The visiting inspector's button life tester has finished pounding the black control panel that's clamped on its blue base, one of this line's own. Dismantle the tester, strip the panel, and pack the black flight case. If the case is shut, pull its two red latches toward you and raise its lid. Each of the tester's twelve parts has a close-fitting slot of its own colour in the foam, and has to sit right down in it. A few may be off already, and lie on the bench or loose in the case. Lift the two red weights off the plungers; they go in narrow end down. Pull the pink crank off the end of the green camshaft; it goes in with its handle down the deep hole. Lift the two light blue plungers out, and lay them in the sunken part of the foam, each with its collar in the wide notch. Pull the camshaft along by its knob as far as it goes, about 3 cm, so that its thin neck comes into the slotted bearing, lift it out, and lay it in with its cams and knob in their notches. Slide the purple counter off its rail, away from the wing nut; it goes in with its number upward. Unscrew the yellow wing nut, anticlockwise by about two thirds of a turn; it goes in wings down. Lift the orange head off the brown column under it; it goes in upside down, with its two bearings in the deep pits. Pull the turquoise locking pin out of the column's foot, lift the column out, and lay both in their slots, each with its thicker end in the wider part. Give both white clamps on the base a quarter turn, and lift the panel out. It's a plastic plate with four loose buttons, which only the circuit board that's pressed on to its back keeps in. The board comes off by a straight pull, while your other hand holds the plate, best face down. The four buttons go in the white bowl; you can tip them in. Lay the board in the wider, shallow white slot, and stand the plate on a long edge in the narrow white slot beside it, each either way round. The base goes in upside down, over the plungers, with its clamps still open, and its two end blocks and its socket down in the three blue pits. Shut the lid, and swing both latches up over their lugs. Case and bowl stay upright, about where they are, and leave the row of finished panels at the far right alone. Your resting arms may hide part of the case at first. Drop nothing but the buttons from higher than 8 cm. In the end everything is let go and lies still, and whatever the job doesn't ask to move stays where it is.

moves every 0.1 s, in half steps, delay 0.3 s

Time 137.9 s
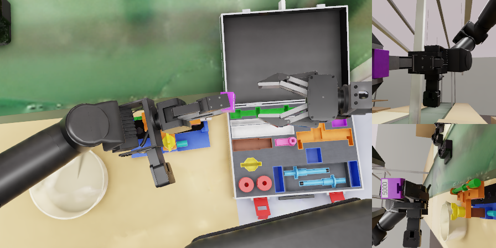C581 R534649288403525504498507400051e646584256 L521653289594475521525597506034e417618234

R480506500
R464508499
R468506495
R474504498
R476504500
R476504500
R480504502
R484502503
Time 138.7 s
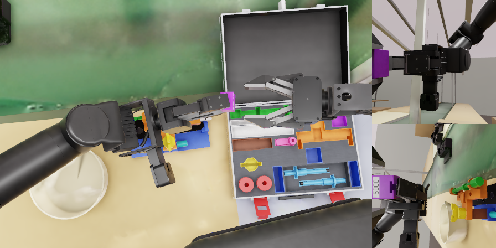C581 R527651288403526504498507400051e643586261 L521653289594474521525597506034e417618234

R486502501
R486502501
R486502501
R490502503
R494500501
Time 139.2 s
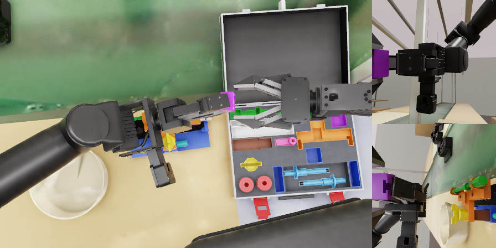C581 R522652288403526504498507400051e640587265 L521653289594474521525597506034e417618234

hold
R500498502498502500460
R500498502498502500460
R498496502500500502460
R498498500500500502467
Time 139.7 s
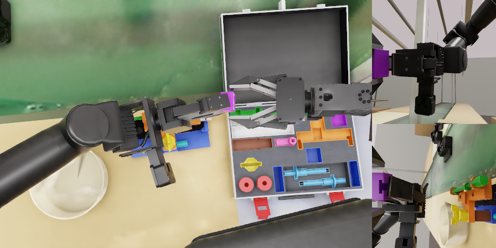C581 R521653288404526504498506400041e639587266 L521653289594474521525597506034e417618234

R498498500500500500467
R500498500500500500467
hold
hold
hold
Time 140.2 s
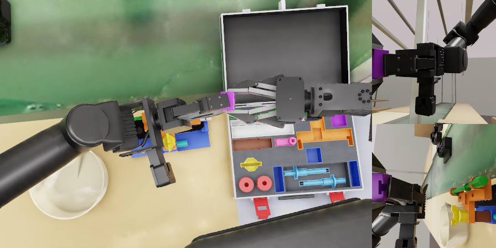C581 R521653289404526504497506400034e639587266 L521653289594474521525597506034e417618234

hold
L500500500500500500514
L500500500500500500508
L500500500500500500506
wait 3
L470506493
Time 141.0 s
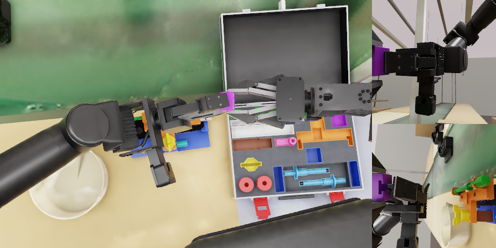C581 R521652288403525504498506400034e640587266 L521653289594474521525597506041e416618233

L443514489
L429520490498498500500
R507492507495508486490 L450504502484492497495
R517484512492516473490 L469490511472486494495
R519468514494518471490 L481488512468486493500
R521470518494518471490 L485490513466486493500
R524474518496520472490 L489494515466488495500
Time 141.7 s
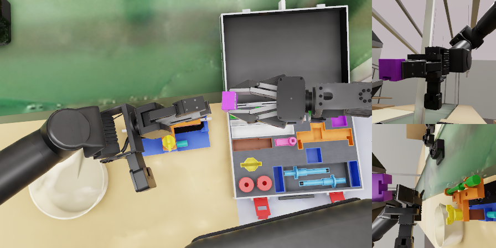C581 R523653289407536508492502400034e642585264 L510654289592474529528596497037e412616229

R529478517498520472490 L491498513464492497500
R533482515496520472490 L493504513464494501500
R535486517496520472490 L497508512464494503500
R539492515498522472490 L499508512465494505500
R541496514498522472490 L499510512465496507500
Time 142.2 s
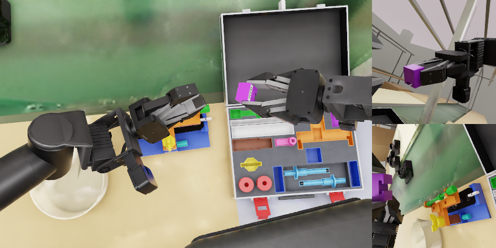C581 R532650292424562521473500404034e646578258 L507653293588484545533589469036e409614225

R545502512498522474490 L499514510467496509500
R549506514498524474490 L501516510467496513500e487490485
R553514511496526476490 L501516508467498515500e487488485
R555516513496526476490 L501514508469496515500
R561524509496528476490 L503516506470496517500
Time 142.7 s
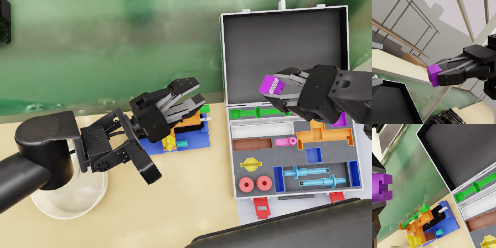C581 R545652295449580531453505412034e645575259 L508658296586507550527577442036e406610223

R563528510496528478490 L505512507472498518500
R540520502495516488490 L502506504485500511500
R540524502495516490490e505516490 L502506504487500511500
R556532501495526488490 L502516502476498518500
R546530498495522490490 L504506502483498513500
